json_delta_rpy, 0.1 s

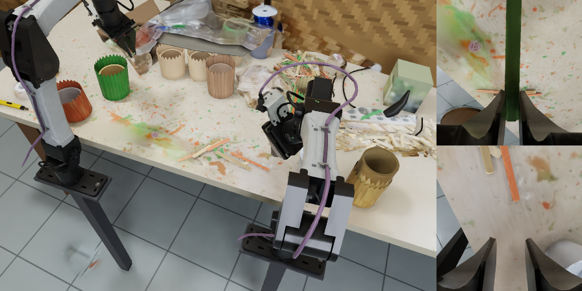R 206 -226 139, 29 55 -78, 91 -41 5, 23. L 327 253 241, 21 2 -98, 87 -46 18, 10. Camera -362 -270 852, 58 21 -79, 34 -94 0

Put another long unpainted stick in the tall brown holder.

{"right": {"position": {"x": 0.1, "y": 7.1, "z": -10.7}, "rotation": {"roll": 2.2, "pitch": -0.8, "yaw": 1.4}, "grip": 0.28}, "left": {"position": {"x": 4.2, "y": 13.6, "z": -0.2}, "rotation": {"roll": -0.8, "pitch": 0.4, "yaw": 0.7}, "grip": 0.00}}
